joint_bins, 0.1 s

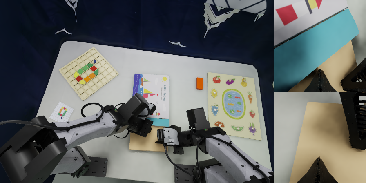R joints 15 66 14 -27 -51 -75, 110 -64 40, -8 78 -62, 100 10 0, 0. L joints -45 81 32 -13 24 -29, 156 -24 43, 1 -59 -81, -37 -75 54, 0. Camera -13 22 793, 41 2 -91, 8 -100 1

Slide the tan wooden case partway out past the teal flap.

128 128 128 128 128 128 0 130 131 131 129 127 130 0
